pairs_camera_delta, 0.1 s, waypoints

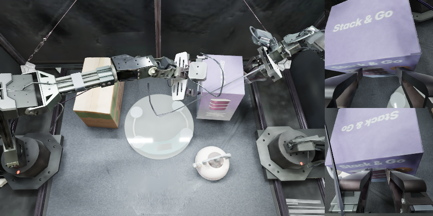R 272 -99 737, -71 45 55, 9 -71 69, 22. L 123 -85 745, 69 14 71, -9 99 -10, 53. Camera 851, 1 -41 -91

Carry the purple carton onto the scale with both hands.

R: position x=-58 y=+8 z=-51 rotation rx=+0.9 ry=-5.7 rz=-1.9 grip=+1 | L: position x=-35 y=+22 z=-56 rotation rx=+0.7 ry=+1.3 rz=-2.2
